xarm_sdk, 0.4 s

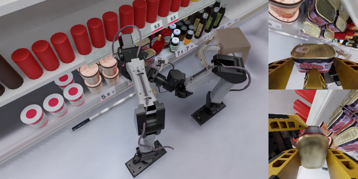R 334 26 333, 90 40 17, 34 -41 -84, 51. L 349 48 358, 32 -41 -85, 26 -83 50, 94. Camera -108 379 1060, 43 -30 -86, -57 -82 0
right.set_servo_cartesian([334.2, 26.4, 333.5, -78.6, -30.5, -71.6])
right.set_gripper_position(464)
left.set_servo_cartesian([348.9, 47.7, 357.9, 149.6, -9.2, 22.5])
left.set_gripper_position(846)

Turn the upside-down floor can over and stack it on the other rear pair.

right.set_servo_cartesian([334.7, 25.3, 333.4, -78.6, -30.4, -72.0])
right.set_gripper_position(336)
left.set_servo_cartesian([348.3, 42.2, 345.9, 149.8, -9.9, 23.4])
left.set_gripper_position(850)
